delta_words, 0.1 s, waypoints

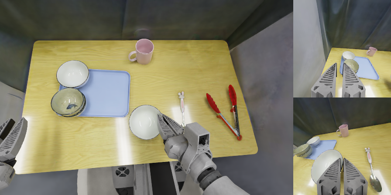R 96 528 86, -34 64 69, 94 26 22, 9. L -328 419 46, -7 51 86, 99 -3 11, 25. Camera 619, 8 95 30, 100 -8 0

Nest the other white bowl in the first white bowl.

R left 90 up 40 away 70 tipaway 2 ccw 5 tipleft 1 close 9 L left 1 up 1 tipaway 0 open 2
